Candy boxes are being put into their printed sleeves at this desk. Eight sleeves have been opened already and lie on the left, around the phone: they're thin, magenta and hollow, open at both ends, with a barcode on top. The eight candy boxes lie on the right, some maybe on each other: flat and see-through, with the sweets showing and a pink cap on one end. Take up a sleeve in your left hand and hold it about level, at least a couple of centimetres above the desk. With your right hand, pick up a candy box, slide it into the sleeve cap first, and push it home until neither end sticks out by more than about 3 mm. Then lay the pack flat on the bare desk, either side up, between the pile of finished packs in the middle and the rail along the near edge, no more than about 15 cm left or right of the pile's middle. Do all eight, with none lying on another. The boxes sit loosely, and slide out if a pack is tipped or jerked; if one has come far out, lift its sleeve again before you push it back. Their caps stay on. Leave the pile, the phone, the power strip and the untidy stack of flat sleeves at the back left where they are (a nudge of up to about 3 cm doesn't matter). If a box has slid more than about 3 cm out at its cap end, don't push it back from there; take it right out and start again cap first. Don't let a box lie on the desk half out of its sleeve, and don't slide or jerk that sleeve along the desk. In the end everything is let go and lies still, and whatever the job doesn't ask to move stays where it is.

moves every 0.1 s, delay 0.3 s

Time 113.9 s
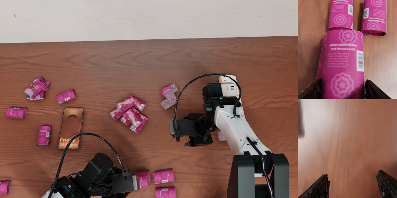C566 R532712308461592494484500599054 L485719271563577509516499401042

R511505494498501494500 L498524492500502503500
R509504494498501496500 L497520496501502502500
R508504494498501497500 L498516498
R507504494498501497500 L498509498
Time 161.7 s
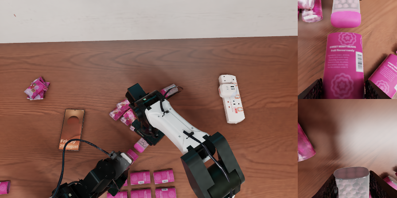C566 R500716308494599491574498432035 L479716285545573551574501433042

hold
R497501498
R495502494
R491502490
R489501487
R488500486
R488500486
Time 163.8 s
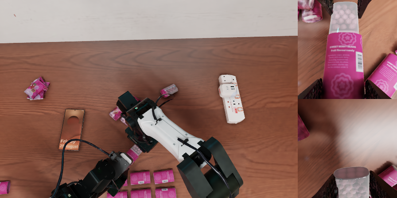C566 R494716303494599491573498432035 L479716285545573551574501433042

R495501495500502500523
R498501498500502500523
R513501515499500500512
R527501531
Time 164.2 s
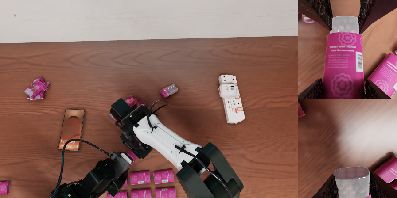C566 R490716298493599492574500433040 L479716285545573551574501433042

R525501530493498506460
R516502523488497513460
R502507508482495519481
R495508501479495523500
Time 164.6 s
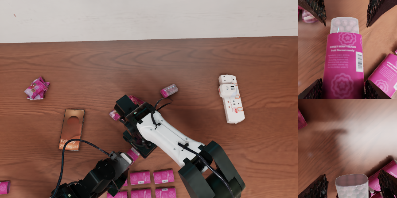C566 R494715302491599492572501431047 L479716285545573551574501433042

R490506499484496519500
R488504499489496515500
R480502489494497509500
R475502480496499505500
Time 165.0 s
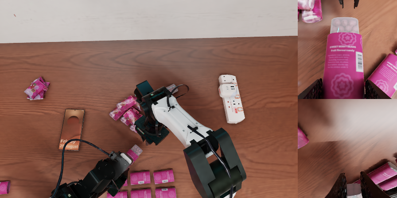C566 R498716305479595478572499431017 L479716285545573551574501433042

R479503479496500502500
R484501481496501501500
R491498492498502501500
R494498496
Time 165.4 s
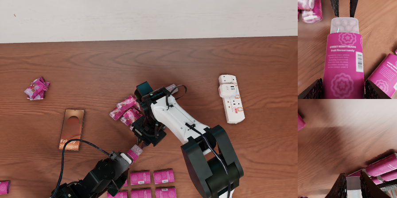C566 R494716303470590470574502433017 L479716285545573551574501433042

R497499497
R498499498
hold
hold
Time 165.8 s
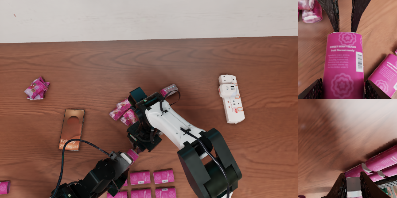C566 R490716298470590468574501433017 L479716285545573551574501433042

hold
hold
R502500505
R505500511500499501500
R514500519501499500500 L498497502501501499500
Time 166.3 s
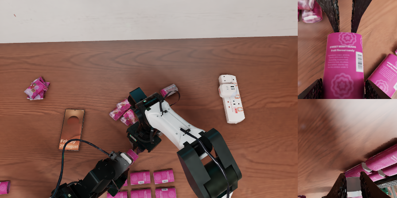C566 R490716297469589467573500432017 L479716285545573551574501433042

R521500527502499499500 L497495503502502498500
R531502540505501496537 L488498499502507499500
R537505548507502492537 L480505492500513502500
R543508558509506486518 L471512485500521503500
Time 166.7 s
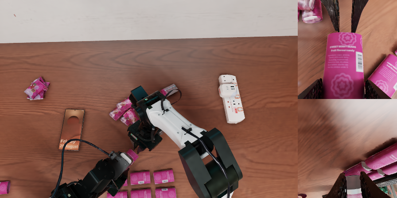C566 R491715299468589468573501432017 L479715286546572552574501433042

R547509565510509481500 L469514480500529503500
R550510568511511478500 L471510479501534502500
R553510569511511477500 L476504480502539500500
R552511562509511477500 L478502479504542498500
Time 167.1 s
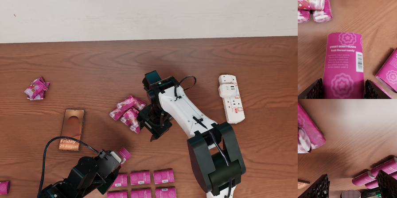C566 R500712314471593477569503427054 L470715286549572549570501429042

R549511557508510478500 L481496482507543495500
R531512535505506484500 L482492487511543492500
R515511518503503490500 L481493491515542491500
R507510507500501494500 L483500496517536494500
